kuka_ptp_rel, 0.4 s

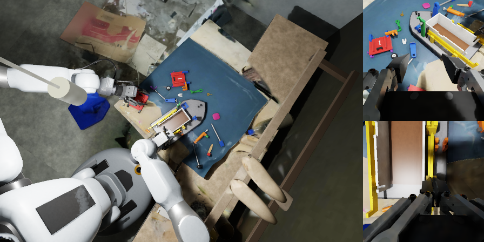R joints 15 76 -83 97 142 7 66, 436 36 49, 35 1 -94, 0 -100 -1, 5. L joints 13 -8 51 -108 -61 8 13, 463 259 140, 55 -53 -65, -70 -71 -2, 59. Camera 463 -40 1087, 8 11 -99, 81 -59 0

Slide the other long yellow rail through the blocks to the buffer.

R: PTP_REL {A1 0.05, A2 0.03, A3 0.50, A4 -1.57, A5 0.17, A6 -1.57, A7 -0.58}
R: GRIP(0.0)
L: GRIP(59.7)
